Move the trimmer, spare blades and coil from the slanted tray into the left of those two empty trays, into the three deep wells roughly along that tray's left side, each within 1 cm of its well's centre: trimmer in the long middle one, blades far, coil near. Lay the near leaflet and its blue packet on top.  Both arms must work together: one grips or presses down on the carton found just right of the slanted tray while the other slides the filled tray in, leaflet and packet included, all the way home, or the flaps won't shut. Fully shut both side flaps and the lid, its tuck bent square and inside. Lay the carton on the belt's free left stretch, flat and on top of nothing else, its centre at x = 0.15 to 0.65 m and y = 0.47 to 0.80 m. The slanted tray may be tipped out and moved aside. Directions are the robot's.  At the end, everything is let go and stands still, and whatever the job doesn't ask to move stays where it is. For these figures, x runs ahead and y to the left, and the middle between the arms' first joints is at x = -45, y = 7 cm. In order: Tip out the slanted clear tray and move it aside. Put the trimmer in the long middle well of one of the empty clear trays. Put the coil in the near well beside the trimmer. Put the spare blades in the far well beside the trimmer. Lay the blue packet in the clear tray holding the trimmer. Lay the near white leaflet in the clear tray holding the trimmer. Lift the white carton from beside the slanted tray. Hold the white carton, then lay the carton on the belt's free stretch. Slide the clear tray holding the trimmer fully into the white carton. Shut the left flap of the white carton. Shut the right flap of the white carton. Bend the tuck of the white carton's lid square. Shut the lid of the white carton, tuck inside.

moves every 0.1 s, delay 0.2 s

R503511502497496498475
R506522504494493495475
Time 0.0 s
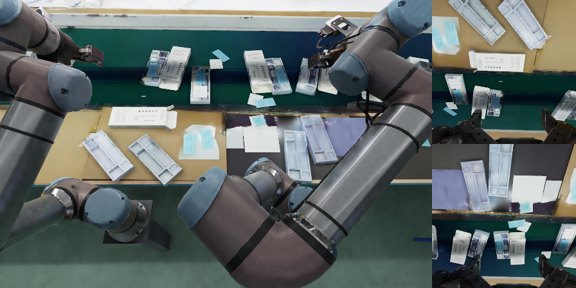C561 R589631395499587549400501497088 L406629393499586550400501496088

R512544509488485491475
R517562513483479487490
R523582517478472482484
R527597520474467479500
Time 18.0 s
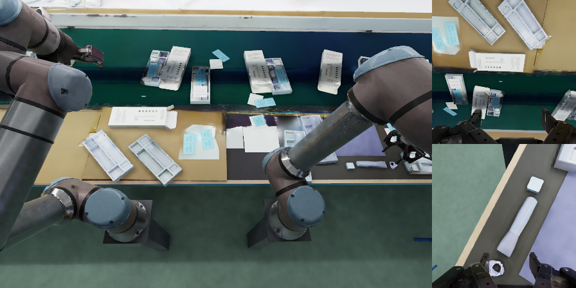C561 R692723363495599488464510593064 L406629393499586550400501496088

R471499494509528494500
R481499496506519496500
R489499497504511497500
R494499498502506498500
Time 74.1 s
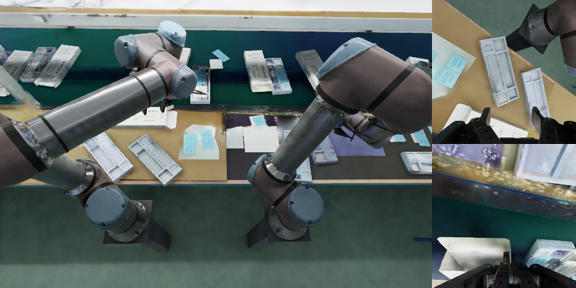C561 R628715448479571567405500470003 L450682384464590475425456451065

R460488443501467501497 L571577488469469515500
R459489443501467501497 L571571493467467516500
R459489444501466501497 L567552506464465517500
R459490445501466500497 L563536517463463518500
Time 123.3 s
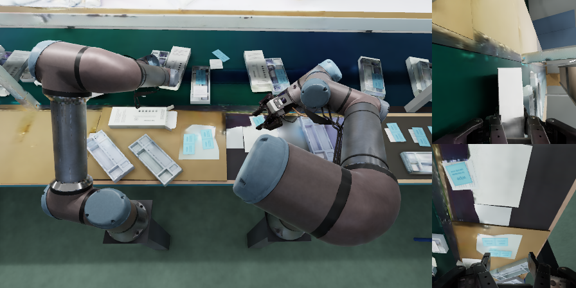C561 R544690384440579493512501401060 L361723465409542499458409508030

hold
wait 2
L499500500499500500540
L500500500500500500540
L500500500500500500540
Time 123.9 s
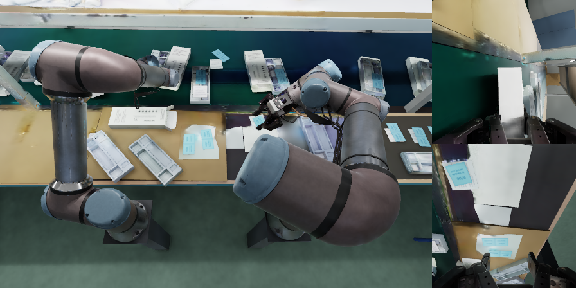C561 R544690384440579493512501401060 L360723465409541499459409508031

L500500500500500500540
L500500500500500500540
L500500500500500500527
L500500500500500500512
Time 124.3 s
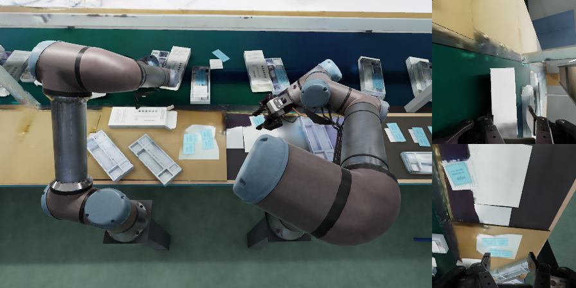C561 R544690384440579493512501401060 L360723464409541499459409508067

L500500500500500500506
L500500500500500500505
hold
hold
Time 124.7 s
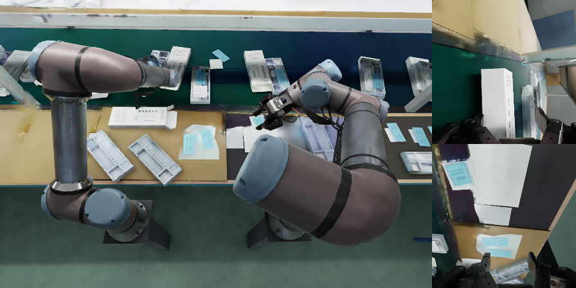C561 R544690384440579493512501401060 L360723464409541499459409508077

hold
hold
hold
hold
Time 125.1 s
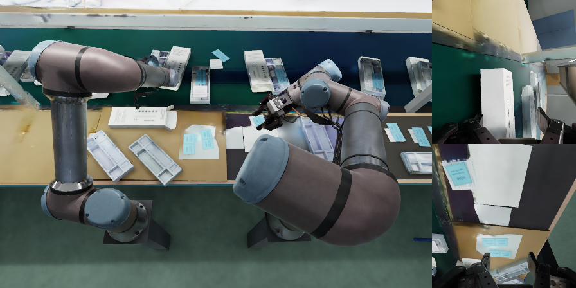C561 R544690384440579493512501401060 L361723464409541499459409508077

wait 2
L509500500
L517500500
L526500500
L532499500
L536495500
L538490500
L543476500
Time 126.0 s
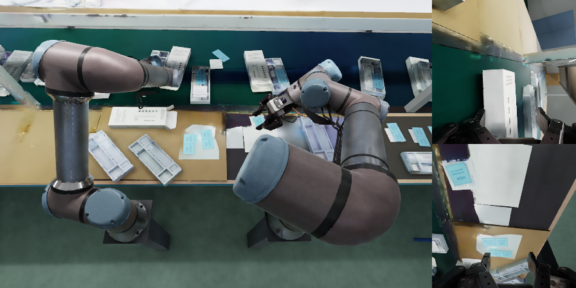C561 R544690384440579493512501401060 L366724464409541499459409509077

L548464499
L551456499
L552451499
L545456499
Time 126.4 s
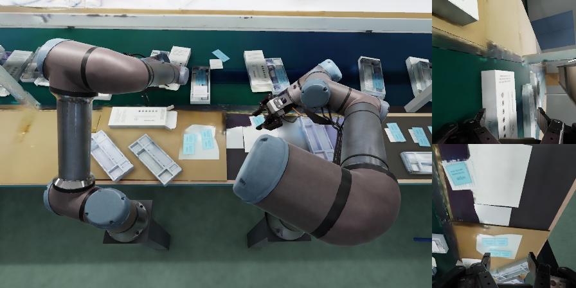C561 R544690384440579493512501401060 L376718465409541499459409509077

L538462499
L526473500
L517483500
L509490500
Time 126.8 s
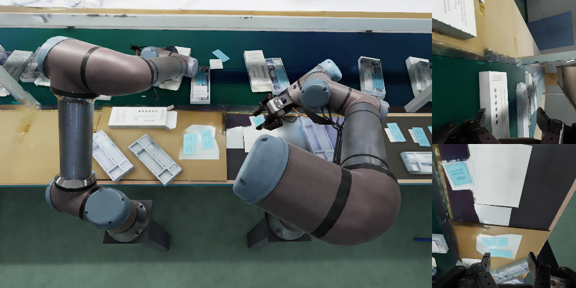C561 R544690384440579493512501401060 L387708465409541499459409509077

L505494500
L503496500
L502497500
L502498501
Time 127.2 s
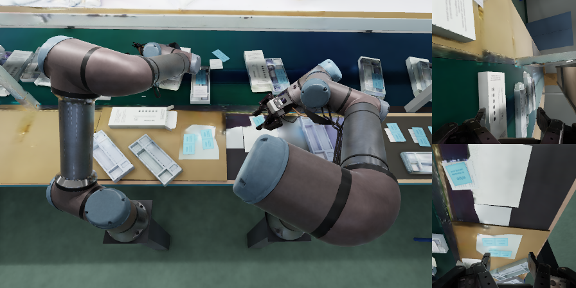C561 R544690384440579493512501401060 L389706465409541499459409509077

hold
hold
hold
hold
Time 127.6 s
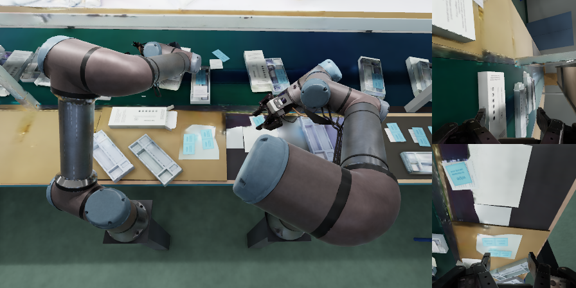C561 R544690384440579493512501401060 L389706465409541499459409508077

hold
hold
hold
hold
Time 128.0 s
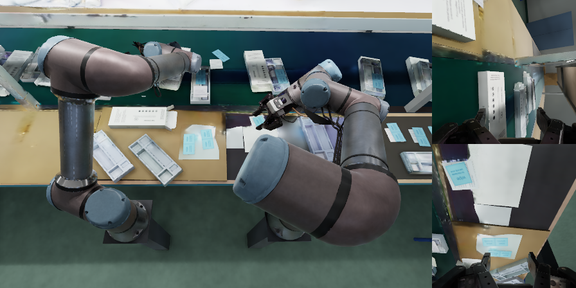C561 R544690384440579493512501401060 L389706465409541499459409508077

hold
hold
hold
hold
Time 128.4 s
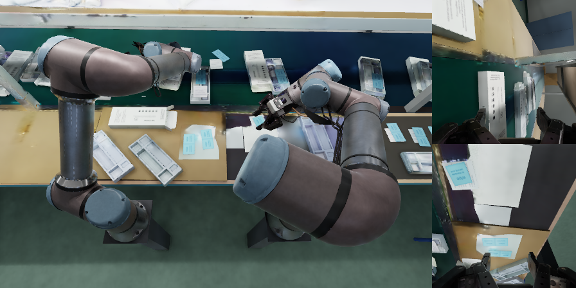C561 R544690384440579493512501401060 L389706465409541499459409508077

hold
hold
hold
hold
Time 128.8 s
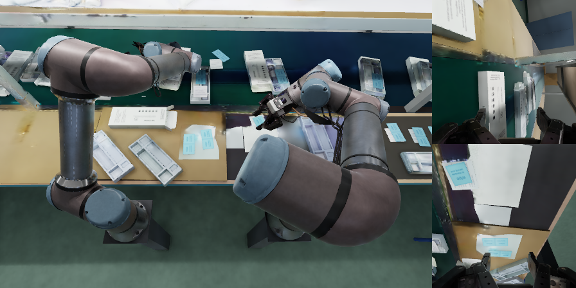C561 R544690384440579493512501401060 L389706465409541499459409508077

done
